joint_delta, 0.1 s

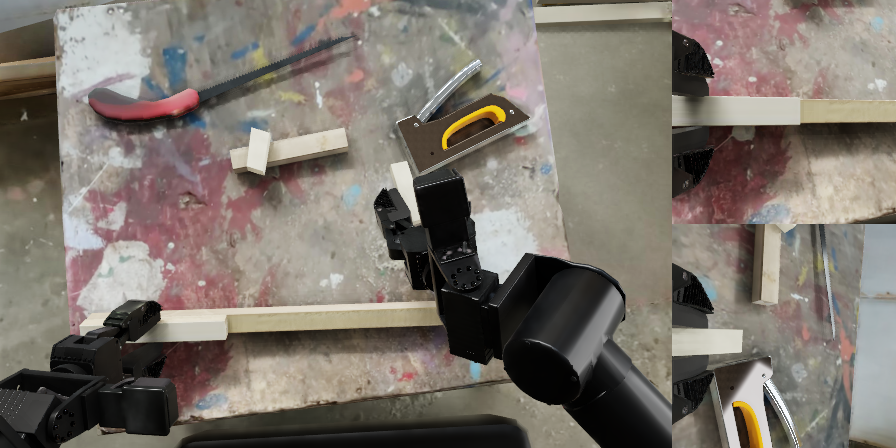R joints -3 -27 33 -118 -51 46 -43, 428 -88 66, 69 14 -71, 21 -98 0, 21. L joints 35 64 -12 -134 -24 27 -34, 275 235 54, 37 -33 -87, -92 3 -40, 25. Camera 200 16 1018, 20 -1 -98, -7 -100 0

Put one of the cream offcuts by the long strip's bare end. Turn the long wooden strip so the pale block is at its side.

R606431464444505432506479 L636498527509425446686475
